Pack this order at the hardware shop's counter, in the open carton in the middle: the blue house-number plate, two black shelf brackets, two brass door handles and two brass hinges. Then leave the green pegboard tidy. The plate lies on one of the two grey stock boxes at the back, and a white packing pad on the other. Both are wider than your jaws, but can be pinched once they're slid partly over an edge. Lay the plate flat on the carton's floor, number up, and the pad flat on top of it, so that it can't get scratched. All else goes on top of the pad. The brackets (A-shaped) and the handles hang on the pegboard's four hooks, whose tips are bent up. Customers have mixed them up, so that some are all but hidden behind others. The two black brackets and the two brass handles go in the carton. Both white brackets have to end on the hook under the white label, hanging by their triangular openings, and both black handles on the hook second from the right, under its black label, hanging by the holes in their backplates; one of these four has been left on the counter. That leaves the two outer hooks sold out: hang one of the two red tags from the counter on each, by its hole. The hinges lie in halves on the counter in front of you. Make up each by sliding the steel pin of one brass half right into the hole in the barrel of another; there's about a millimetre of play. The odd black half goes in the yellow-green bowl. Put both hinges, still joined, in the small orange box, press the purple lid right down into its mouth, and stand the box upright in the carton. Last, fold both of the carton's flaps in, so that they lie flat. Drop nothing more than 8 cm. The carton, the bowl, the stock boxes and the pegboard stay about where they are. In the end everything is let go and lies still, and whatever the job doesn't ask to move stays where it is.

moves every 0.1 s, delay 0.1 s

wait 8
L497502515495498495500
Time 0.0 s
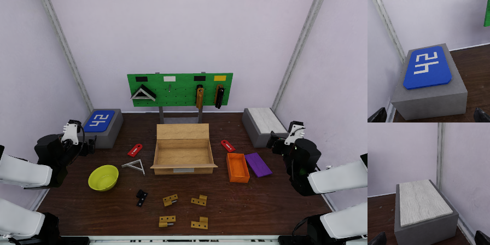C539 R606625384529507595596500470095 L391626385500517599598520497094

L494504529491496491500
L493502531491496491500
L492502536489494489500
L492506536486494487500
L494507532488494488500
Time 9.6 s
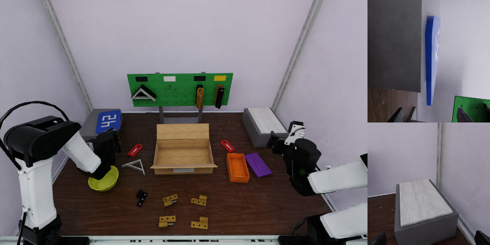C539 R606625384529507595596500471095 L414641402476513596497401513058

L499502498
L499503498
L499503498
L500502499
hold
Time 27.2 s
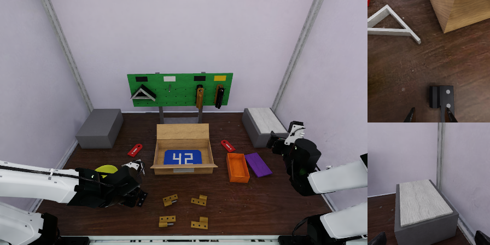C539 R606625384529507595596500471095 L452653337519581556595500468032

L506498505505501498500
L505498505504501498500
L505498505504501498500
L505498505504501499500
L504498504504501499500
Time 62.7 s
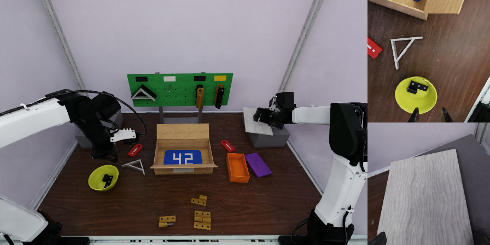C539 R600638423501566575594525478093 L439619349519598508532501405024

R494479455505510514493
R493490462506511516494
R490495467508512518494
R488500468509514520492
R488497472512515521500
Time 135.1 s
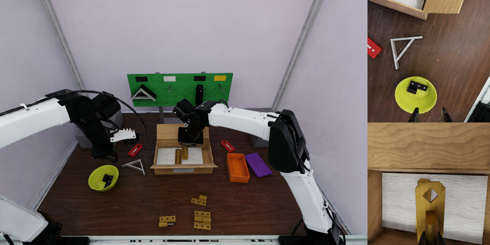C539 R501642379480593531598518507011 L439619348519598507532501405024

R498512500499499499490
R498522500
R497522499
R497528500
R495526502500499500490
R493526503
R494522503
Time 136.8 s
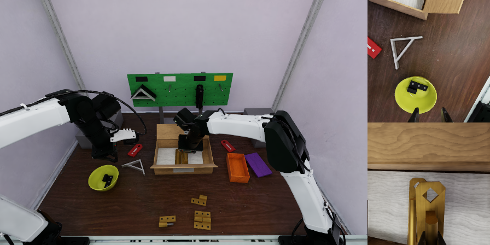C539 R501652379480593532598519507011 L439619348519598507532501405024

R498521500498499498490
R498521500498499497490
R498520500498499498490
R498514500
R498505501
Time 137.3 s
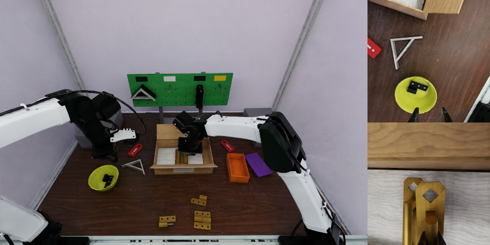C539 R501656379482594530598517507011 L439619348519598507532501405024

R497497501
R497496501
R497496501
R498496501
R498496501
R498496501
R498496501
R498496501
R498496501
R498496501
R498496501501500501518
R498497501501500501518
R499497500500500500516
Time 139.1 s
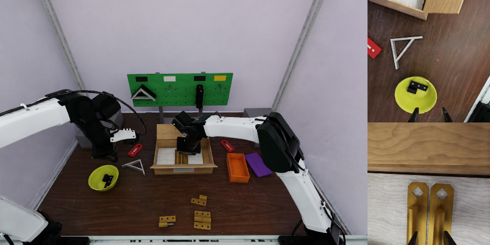C539 R499657380480593532598518508027 L439619348519598507532501405024

R510437498498499498500
R515430501498498497500
R533455502495495494506
R547482504493493491506
R560509507490492488500
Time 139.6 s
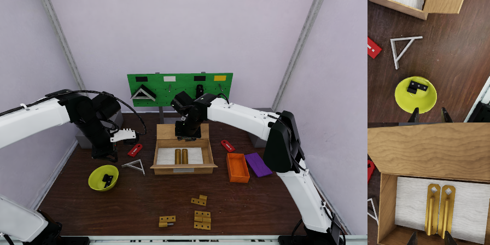C539 R499635382477592533597520512031 L439619348519598507532501405024

R563518510490492487505
R558518509490490489505
R553515507491489490500
R551512507492488491505
R552513507492488491505
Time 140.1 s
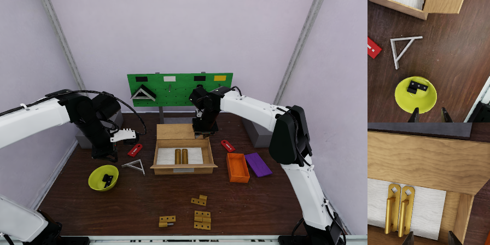C539 R519638388486596523598510518037 L439619348519598507532501405024

R553515506491488491500
R553517506491488491507
R552520505490488491507
R551523505490488491500
R549529505489489491509
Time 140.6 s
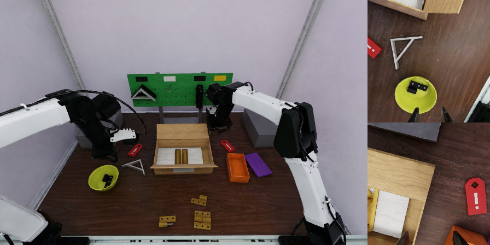C539 R536639395491598518596503529047 L439619348519598507532501405024

R547535505489489491509
R542539505489490492506
R533536502490492493500
R526536499491493494507
R521535496492495495507
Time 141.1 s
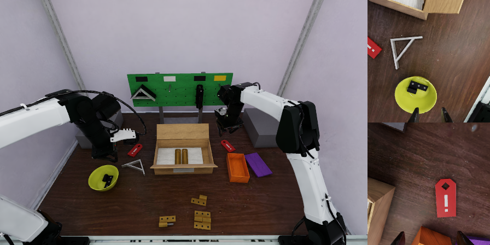C539 R551644399496599513592499539056 L439619348519598507532501405024

R518537495492496495505
R518538496492498495500
R517536499493499496500
R517534499494499496500
R517533497494500496500
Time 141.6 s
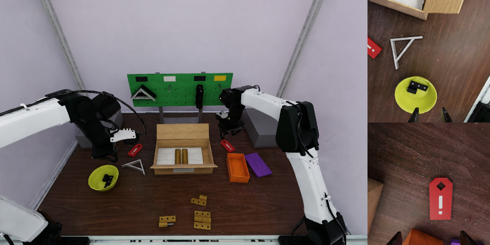C539 R554649400498599510590498544062 L439619348519598507532501405024

R516532497494500496500
R515531497494500496500
R515530498494500496500
R514529496494500496500
R514527495494501496500
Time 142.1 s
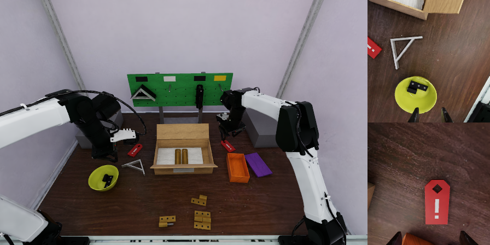C539 R555652400498600510589498545062 L439619348519598507532501405024

R513525494494501496500
R512524494494501496500
R512523494494501496500
R512523494494502496500
R511521495494502497500
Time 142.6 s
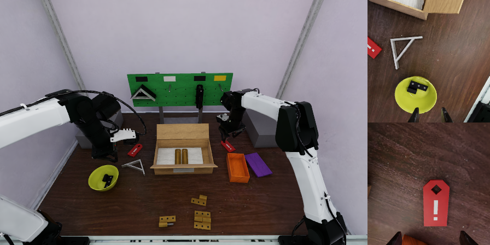C539 R556654400499600509589497545062 L439619348519598507532501405024

R508515496496501498500
R504506498
hold
R498496501
R498495501
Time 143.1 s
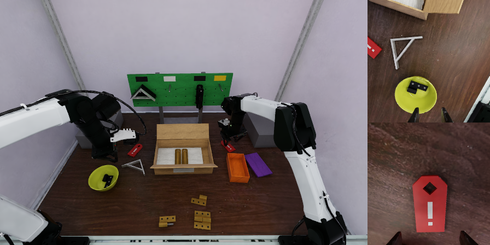C539 R559659399501600504590497544062 L439619348519598507532501405024

R498495501
R498496501
R498496501
R498496501
R498496501
R498496501
R498496501
R499502502
R499508502
R499512502
R500513500
R500514499
R501515499
R501516498
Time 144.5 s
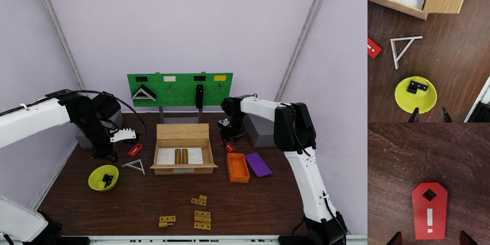C539 R559661400500600506589497545062 L439619348519598507532501405024

R501518497
R501519497
R501518497
R501516496
R501514496
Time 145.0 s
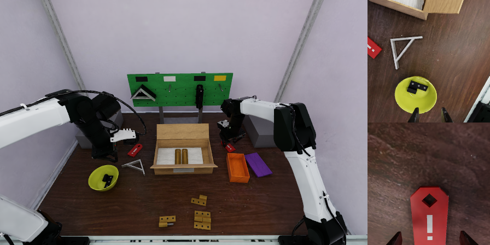C539 R559663401500600507589497545062 L439619348519598507532501405024

R502514495497499499500
R502513495497500499500
R502513494497500499500
R502511495497500499500
R501509497
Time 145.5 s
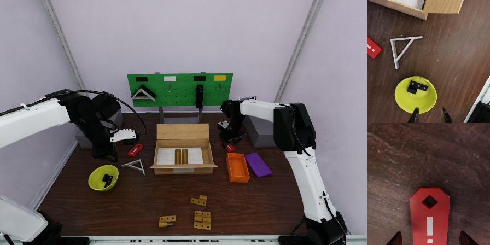C539 R559664400500600507589497545062 L439619348519598507532501405024

R501507498
R500504499
hold
hold
hold
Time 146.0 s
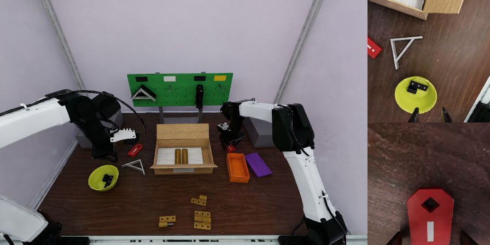C539 R559667399501600505589497545062 L439619348519598507532501405024

R500499500500500500460
R500499500500500500460
R500499500500500500460
R500499500500500500462
R500499500500500500462
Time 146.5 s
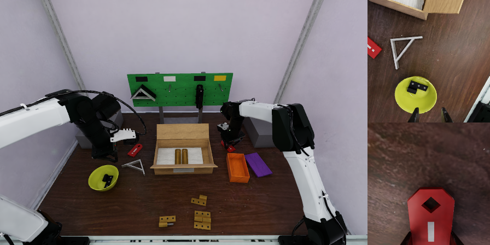C539 R559667399501600505589497545039 L439619348519598507532501405024

R500499500500500500462
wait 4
R500475500
R500451500
R500429501
R500416501
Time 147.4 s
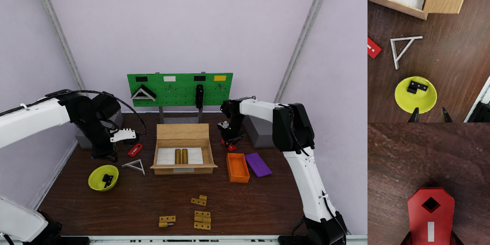C539 R559661400501600505589497545039 L439619348519598507532501405024

R500432497507501501490
R501454492511503502490
R501474490516505503490
R497468504525506506490
R490457520535507509490
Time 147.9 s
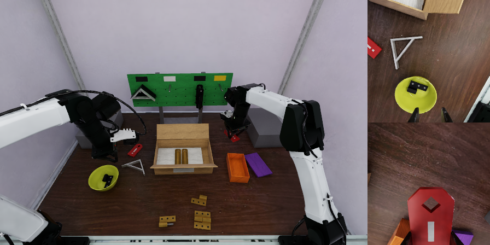C539 R560646397501600510590495544039 L439619348519598507532501405024

R486451528539507511490
R487454529539508511490
R487456529539508511490
R488456529539508511490
R488454529539508512490
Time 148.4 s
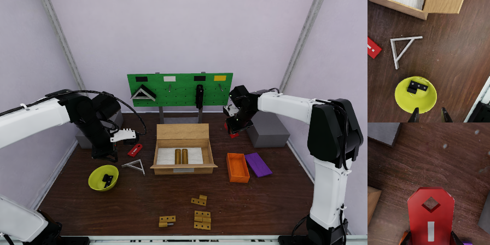C539 R558639400494591542592489537039 L439619348519598507532501405024

R488449529540509512490
R488446529540509513490
R489444528540509513490
R489443527540509513490
R491441525541509514490
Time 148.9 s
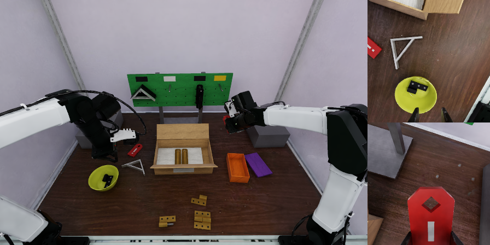C539 R554634405491572569595485527039 L439619348519598507532501405024

R491439523541509514490
R492437521542509515490
R493433521542509515490
R494432519542508515490
R495432517542508515490
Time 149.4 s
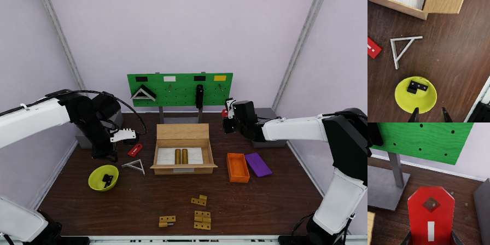C539 R551627411491543590598486516039 L439619348519598507532501405024

R495436515542508514490
R496444512540508513490
R496450511538508513490
R497450509538508513490
R497453510532506512490
